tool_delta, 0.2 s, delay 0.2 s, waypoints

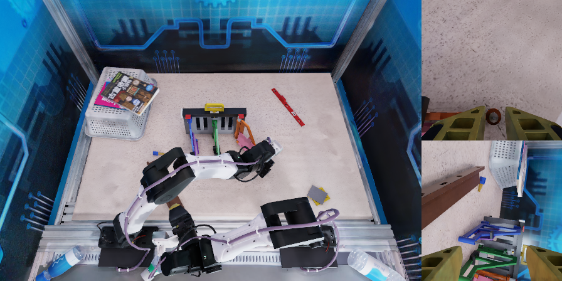R -117 841 212, -41 27 87, -14 -96 23, 50. L 205 904 425, 56 70 45, 64 0 -77, 15. Camera 970, -1 87 49, 100 1 0

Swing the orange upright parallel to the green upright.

R499500500500500500501 L498500501500499500485
